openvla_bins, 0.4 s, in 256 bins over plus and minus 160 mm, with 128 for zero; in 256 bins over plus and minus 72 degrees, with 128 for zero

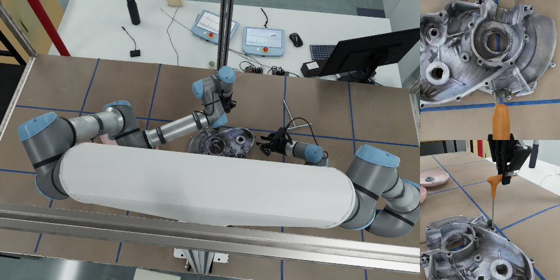R 255 4 1604, -66 -18 73, 59 -73 35, 40. L 62 -157 1660, -4 43 90, -99 -16 3, 18. Camera 1645, 2 -42 -91

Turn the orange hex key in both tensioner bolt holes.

122 121 125 129 128 123 115 128 123 108 129 129 111 1
